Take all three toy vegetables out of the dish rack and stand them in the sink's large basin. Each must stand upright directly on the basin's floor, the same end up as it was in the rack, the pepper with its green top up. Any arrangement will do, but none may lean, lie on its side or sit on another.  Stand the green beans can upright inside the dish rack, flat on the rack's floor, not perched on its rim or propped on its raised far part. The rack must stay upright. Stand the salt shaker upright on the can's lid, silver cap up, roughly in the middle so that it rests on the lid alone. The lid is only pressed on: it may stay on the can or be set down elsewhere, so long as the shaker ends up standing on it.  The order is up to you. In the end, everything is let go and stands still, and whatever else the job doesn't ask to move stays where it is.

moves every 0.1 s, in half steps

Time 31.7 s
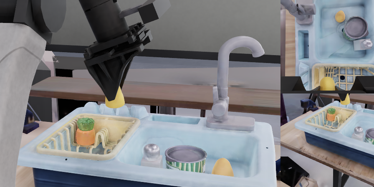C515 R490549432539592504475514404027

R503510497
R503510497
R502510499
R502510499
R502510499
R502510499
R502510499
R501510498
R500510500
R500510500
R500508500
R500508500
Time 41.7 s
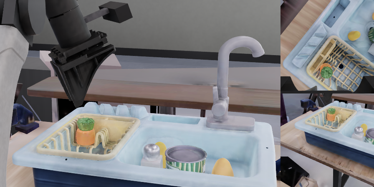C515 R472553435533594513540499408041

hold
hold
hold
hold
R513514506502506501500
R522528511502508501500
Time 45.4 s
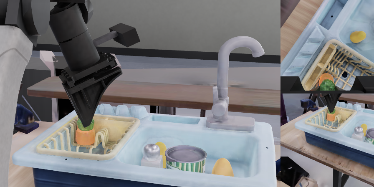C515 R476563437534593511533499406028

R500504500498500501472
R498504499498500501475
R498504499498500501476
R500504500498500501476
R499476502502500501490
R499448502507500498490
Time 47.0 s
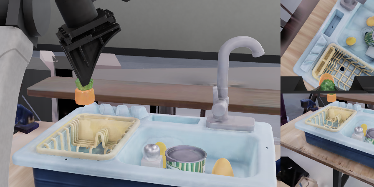C515 R476544437535592518533506406025

R504496501
hold
hold
hold
hold
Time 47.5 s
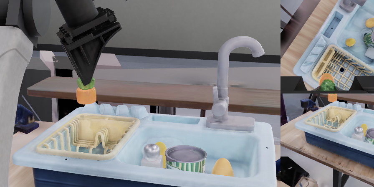C515 R477544437537591518533506406025

hold
R513484491504504501490
R529468482508510500490
R552468466506514500490
R570470450506518502490
R581474439501520502490
R581480441501518504490
R575484448501514504490
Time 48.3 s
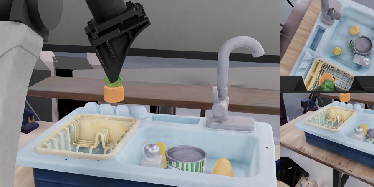C515 R491541429539591513519506402025

R567492445498512506490
R567490445498510506490
R567488445500510506490
R567486445503510505490
R566488443501510504490
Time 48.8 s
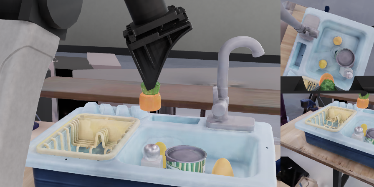C515 R507541419538592505508503400025

R565488447503510505490
R564488449503510503490
R565488447503510503490
R566488447503510503490
R566488449505510504490
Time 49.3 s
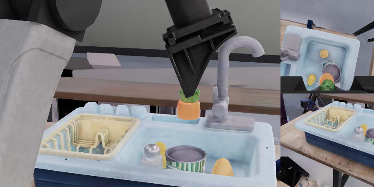C515 R521541408537593499496501400025

R567488452506510502490
R565498457504510501490
R564512463501510502490
R542546479499510504490
R525574493499512504490
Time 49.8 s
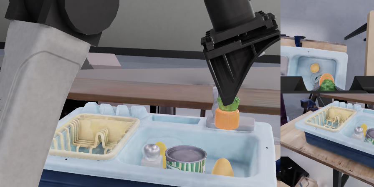C515 R533541399537593496486501401025

R510596503499512504490
R506590506502514501490
R513550512508512494490
R516534515511512491490
R515526513512510489490
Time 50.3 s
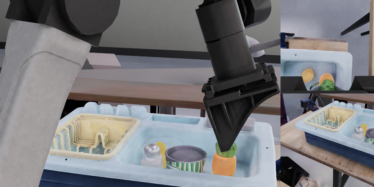C515 R533560398531594489479495402025

R510532507509510492490
R507526504506508494490
R508510507509506492490
R508508507509504492490
R505508504506504494490
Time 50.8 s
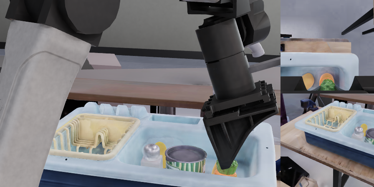C515 R533566399532594488476496403025

R504508501506502495490
R504506501506502495490
R502508501506502495490
R500508500506502495490
R500502500506502495490
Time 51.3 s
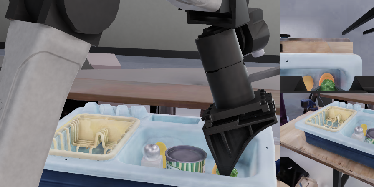C515 R533569399532594488476497403025

R502496501506500495490
hold
hold
hold
hold
hold
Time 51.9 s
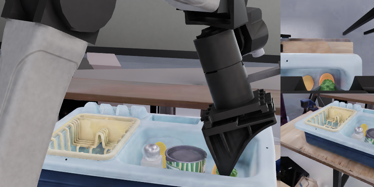C515 R533569398533594489476498403025

R502496501
R502496501
hold
hold
R497496497
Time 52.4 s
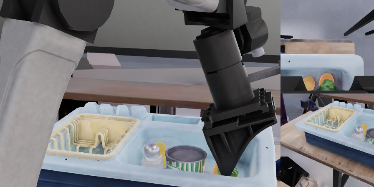C515 R534569399535593491476500403025

R496498499
R496498499
R497500497498500501522
R497500497498500501522
R497500497498500501521
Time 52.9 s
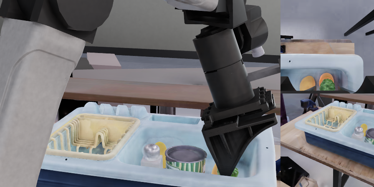C515 R534569399535593491476500403044

R497500497
hold
hold
hold
hold
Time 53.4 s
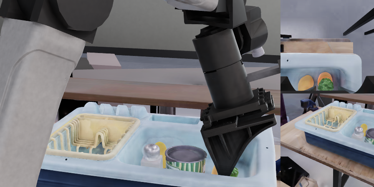C515 R533569398534594490476499403045

R501476502500494500500
R503454503500488500500
R494444506502474499500
R483448507502462501500
R460466507499452504500
